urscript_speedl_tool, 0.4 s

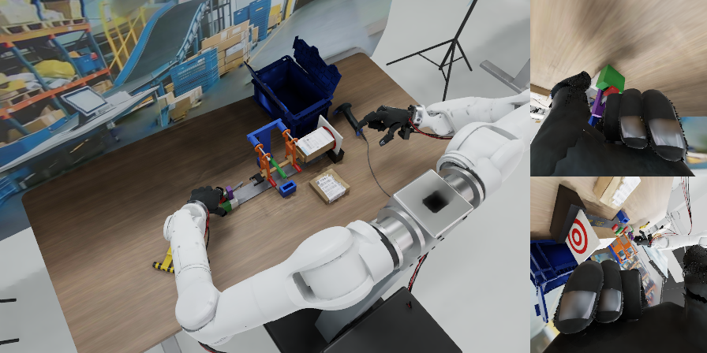R 344 971 757, -62 29 -73, 77 8 -63, 68, tips -40 -101 194, -32 -190 195, -19 -128 102, 4 -122 105, 16 -120 95. L -154 1120 580, 50 86 10, -34 8 94, 47, tips -28 105 196, -28 169 200, -21 118 118, -1 114 120, 10 115 110. Camera 1187, 0 85 53, 100 0 0

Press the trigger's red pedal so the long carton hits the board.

speedl(in_tool([0.000, 0.000, 0.000, 0.00, 0.00, 0.00]), a=5) # right
rq_move(63) # right
set_thumb([0.000, 0.000, 0.000]) # right
set_index([0.000, 0.000, 0.000]) # right
set_middle([0.000, 0.000, 0.000]) # right
set_ring([0.000, 0.000, 0.000]) # right
set_little([0.000, 0.000, 0.000]) # right
speedl(in_tool([0.000, 0.000, -0.001, 0.00, 0.00, 0.00]), a=5) # left
rq_move(132) # left
set_thumb([0.000, 0.000, 0.000]) # left
set_index([0.000, 0.000, 0.000]) # left
set_middle([0.000, 0.000, 0.000]) # left
set_ring([0.000, 0.000, 0.000]) # left
set_little([0.000, 0.000, 0.000]) # left
